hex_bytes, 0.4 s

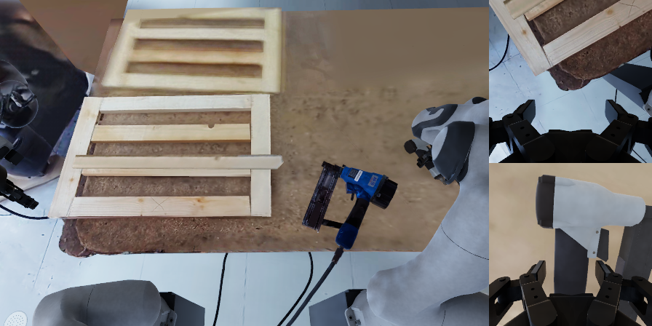R 661 1046 562, 0 100 0, 90 0 43, 61. L -598 753 309, 0 100 0, 87 0 -49, 85. Camera 1069, -2 88 47, 100 2 0

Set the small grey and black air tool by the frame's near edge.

800800800800800800489800800800800800800000
